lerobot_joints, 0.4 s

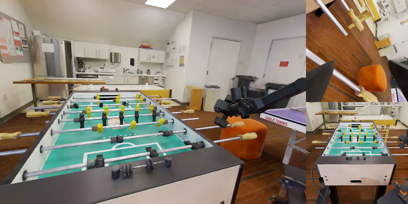R joints -34 130 90 17 11 -56, 507 -381 185, 64 -66 -40, -11 -59 80, 82. Camera 338 507 431, 58 -78 -25, -79 -61 6
{"j1.pos": -33.9, "j2.pos": 130.1, "j3.pos": 89.6, "j4.pos": 16.6, "j5.pos": 10.9, "j6.pos": -55.5, "grip.pos": 95}

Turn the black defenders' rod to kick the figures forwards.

{"j1.pos": -20.5, "j2.pos": 126.9, "j3.pos": 92.2, "j4.pos": 3.2, "j5.pos": 17.1, "j6.pos": -28.2, "grip.pos": 98}
